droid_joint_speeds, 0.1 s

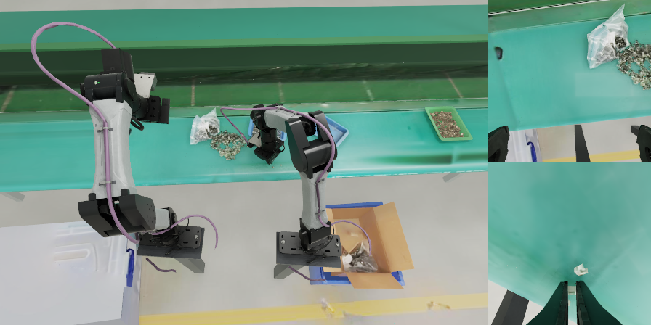R joints 25 120 80 -60 4 -28, 311 -98 16, -13 -13 -98, 79 -61 -2, 5. L joints 13 75 91 -78 5 11, 279 275 307, 48 1 -88, 0 -100 -2, 90. Camera -188 -9 894, 48 1 -87, 5 -100 2

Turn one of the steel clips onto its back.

[-0.04, -0.44, -0.43, 0.42, -0.19, -0.06, 0.98, 0.00, 0.00, 0.00, 0.00, 0.00, 0.00, 0.00]
